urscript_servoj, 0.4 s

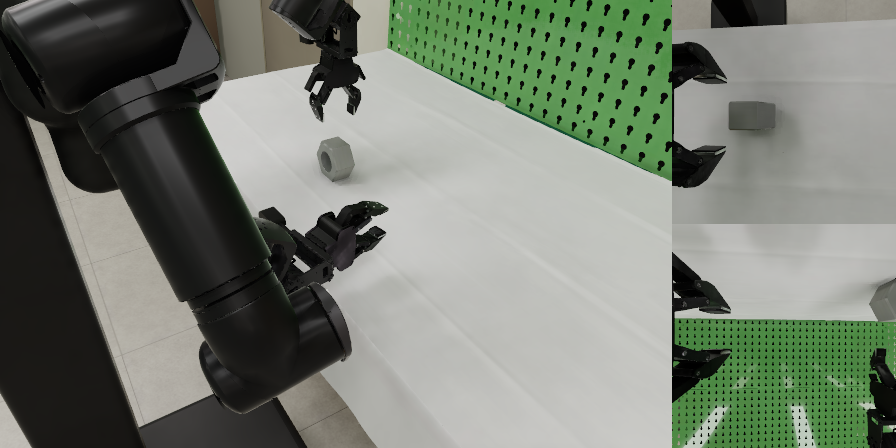R joints -12 -37 86 -115 43 69 -33, 377 -78 119, 98 19 -1, 1 -1 100, 41. L joints -106 41 -130 -97 -140 -42 49, 485 267 158, 0 0 -100, 100 3 0, 73. Camera -45 -699 645, 39 71 -58, 88 -48 0
servoj([-0.2082, -0.6470, 1.4927, -2.0065, 0.7507, 1.2028, -0.5822]) # right
rq_move(155) # right
servoj([-1.8508, 0.7162, -2.2764, -1.6882, -2.4359, -0.7322, 0.8508]) # left
rq_move(79) # left

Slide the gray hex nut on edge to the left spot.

halt
